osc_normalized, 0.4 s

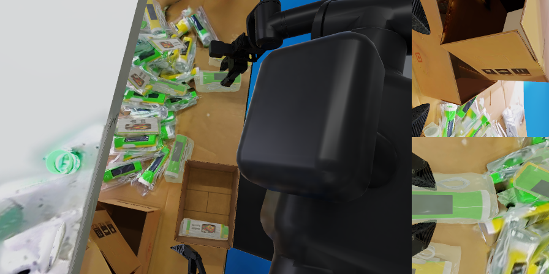R 253 -378 63, 32 12 -94, 35 -94 0, 47. L 224 301 260, 80 -13 -58, -14 -99 2, 95. Camera 156 101 1065, 7 -22 -97, -94 -33 0

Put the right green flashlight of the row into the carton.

[0.007, 0.440, 0.353, 0.003, -0.003, 0.314, 0.46, 0.000, 0.000, 0.000, 0.000, 0.000, 0.000, -1.00]
